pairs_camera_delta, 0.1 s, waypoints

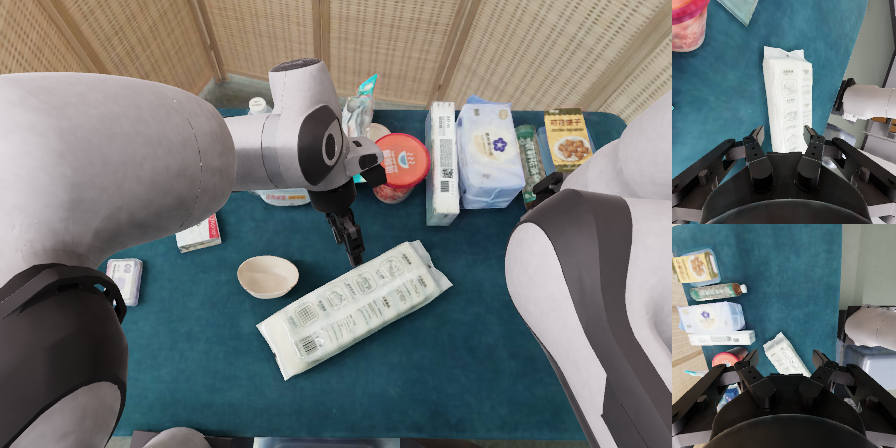R 250 38 536, 0 34 94, -8 94 -34, 85. L 22 42 747, 23 76 62, 35 53 -77, 61. Camera 832, 1 -36 -93

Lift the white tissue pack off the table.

L: position x=+24 y=+5 z=+26 rotation rx=-3.4 ry=-0.7 rz=-3.8
